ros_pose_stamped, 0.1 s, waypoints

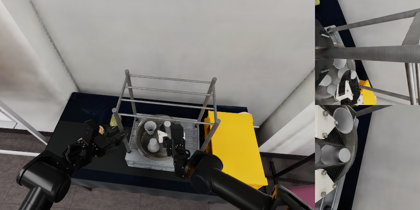R 610 4 219, 81 22 -55, 26 -97 1, 39. L 493 192 349, 74 -47 -47, -53 -85 0, 18. Camera 152 3 1051, 57 7 -82, 12 -99 0
right_pose: {position: {x: 0.6099, y: 0.0036, z: 0.2189}, orientation: {x: -0.872, y: -0.118, z: -0.471, w: 0.060}}
right_gripper: {position: 0.0386}
left_pose: {position: {x: 0.4930, y: 0.1920, z: 0.3489}, orientation: {x: 0.824, y: -0.238, z: 0.493, w: 0.143}}
left_gripper: {position: 0.0180}

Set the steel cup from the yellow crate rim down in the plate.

right_pose: {position: {x: 0.6110, y: 0.0054, z: 0.2159}, orientation: {x: -0.874, y: -0.117, z: -0.468, w: 0.061}}
right_gripper: {position: 0.0000}
left_pose: {position: {x: 0.4930, y: 0.1922, z: 0.3497}, orientation: {x: 0.824, y: -0.236, z: 0.495, w: 0.143}}
left_gripper: {position: 0.0000}
